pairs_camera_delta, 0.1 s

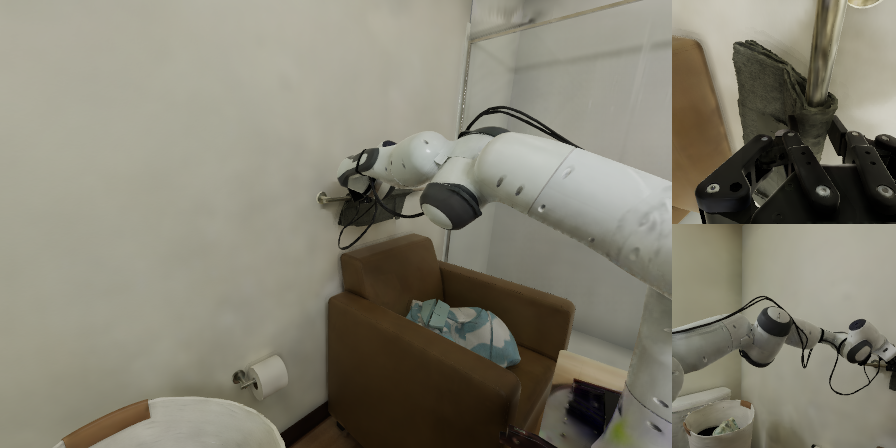R 77 -114 1211, -28 34 90, -38 -90 23, 34. Camera 458, 1 -97 -24

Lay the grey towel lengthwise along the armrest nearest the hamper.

position x=+5 y=+0 z=+2 rotation rx=-0.7 ry=+1.0 rz=-1.1 grip=-33
